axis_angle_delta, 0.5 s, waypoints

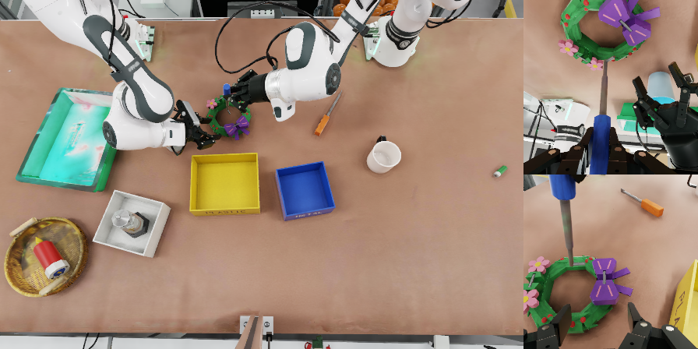R 374 -143 94, -39 64 -67, 86 51 -1, 66. L 320 -79 218, -27 -76 -60, 96 -26 -10, 20. Camera 860 33 1039, -32 -1 -95, 0 100 -1

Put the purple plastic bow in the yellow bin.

right position: 0.2 0.3 -0.4; rotation: 0.50 -0.82 0.28 0.4; gripper: 6.6
left gripper: 0.0
